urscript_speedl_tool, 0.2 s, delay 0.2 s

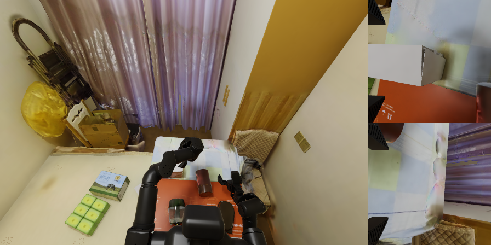R 325 1093 518, -6 58 81, 100 0 7, 108. L -41 1034 598, -43 90 1, 12 7 -99, 108. Camera 1237, 0 72 70, 100 0 0

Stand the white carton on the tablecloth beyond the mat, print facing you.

speedl(in_tool([0.000, 0.000, 0.000, 0.00, 0.00, 0.00]), a=5) # right
rq_move(0) # right
speedl(in_tool([0.022, -0.001, 0.036, 0.00, -0.07, 0.05]), a=5) # left
rq_move(0) # left
